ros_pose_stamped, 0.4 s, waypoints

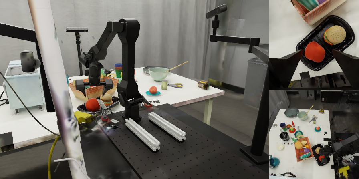R 305 59 94, 35 -3 -93, -24 -97 -6, 85. Camera -684 375 477, 82 -47 -33, -50 -87 -1
pose: {position: {x: 0.3047, y: 0.0593, z: 0.0944}, orientation: {x: -0.976, y: 0.125, z: -0.180, w: 0.007}}
gripper: {position: 0.0854}

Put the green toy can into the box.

pose: {position: {x: 0.3028, y: 0.0528, z: 0.1205}, orientation: {x: -0.976, y: 0.121, z: -0.179, w: 0.007}}
gripper: {position: 0.0860}
